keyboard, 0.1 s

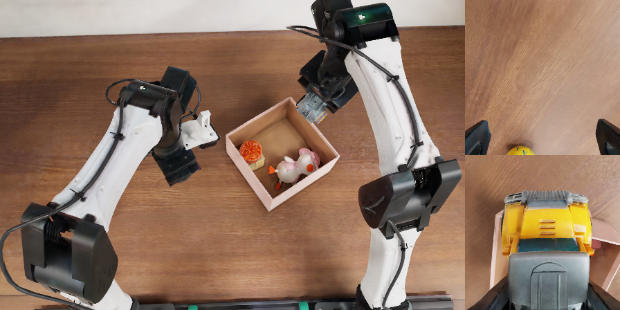R 168 687 399, -4 99 11, 70 11 -70, 49. L -131 753 282, -2 100 -2, 53 -1 -85, 75. Camera 901, -1 93 37, 100 1 0

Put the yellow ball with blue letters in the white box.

R> a12 f4 s3 k1 e1 x12 L> a26 s8 z9
